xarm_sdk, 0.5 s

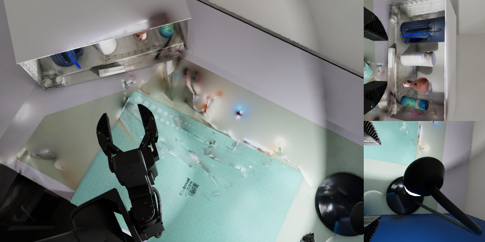R 260 -243 193, 54 4 -84, 11 -99 3, 105. L 308 240 103, 69 66 -31, 69 -72 0, 68. Camera 164 22 941, 22 12 -97, 47 -88 0
right.set_servo_cartesian([260.1, -243.0, 192.6, 178.3, -32.9, 7.4])
right.set_gripper_position(850)
left.set_servo_cartesian([307.6, 240.5, 103.3, 179.7, -72.2, 43.8])
left.set_gripper_position(548)

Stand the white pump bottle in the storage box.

finish()
